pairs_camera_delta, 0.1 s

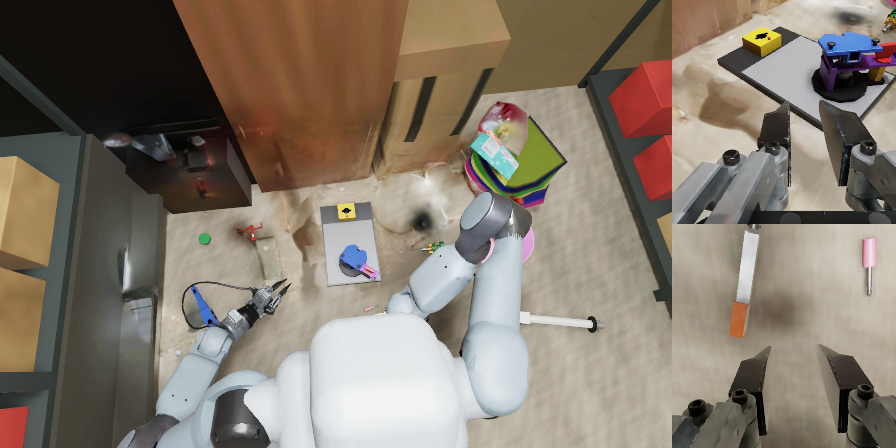R 183 332 1350, 1 33 94, -22 -92 32, 29. L -159 191 1319, 63 -51 58, 74 63 -25, 19. Camera 1493, -1 -34 -94

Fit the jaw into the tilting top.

R: position x=+8 y=+18 z=-3 rotation rx=+0.2 ry=+1.8 rz=+4.4 grip=-1 | L: position x=-32 y=+4 z=-17 rotation rx=+2.0 ry=+1.3 rz=+0.5 grip=+1
